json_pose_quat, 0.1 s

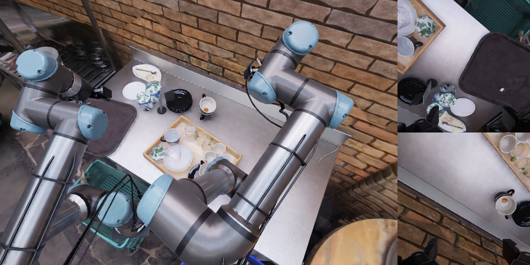R 373 -318 423, 49 -2 -87, 0 100 -2, 88. L 364 304 388, 42 0 -91, -1 100 -1, 88. Camera -188 -47 1000, 51 -3 -86, -9 -100 -2
{"right": {"position": [0.373, -0.318, 0.423], "rotation": [0.251, -0.004, 0.968, -0.010], "gripper": 0.088}, "left": {"position": [0.364, 0.304, 0.388], "rotation": [0.215, -0.006, 0.977, -0.003], "gripper": 0.088}}

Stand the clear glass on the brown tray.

{"left": {"position": [0.342, 0.244, 0.327], "rotation": [0.163, -0.003, 0.987, -0.001]}}
